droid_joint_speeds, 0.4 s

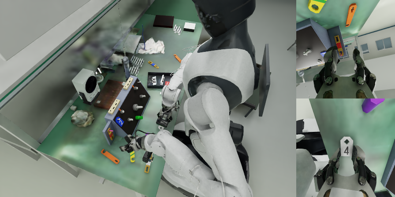R joints -50 -72 4 -105 -57 -3 71, 183 96 29, 1 37 -93, 100 -2 0, 35. L joints 136 -46 -97 -135 -114 -26 28, 309 362 149, 79 13 -60, 2 97 24, 45. Camera 48 628 995, 26 -56 -79, -91 -41 0

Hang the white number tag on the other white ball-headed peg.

[-0.21, 0.58, 0.12, -0.59, -0.18, 0.50, -0.35, 1.00, 0.00, 0.00, 0.00, 0.00, 0.00, 0.00, 0.00, 0.62]
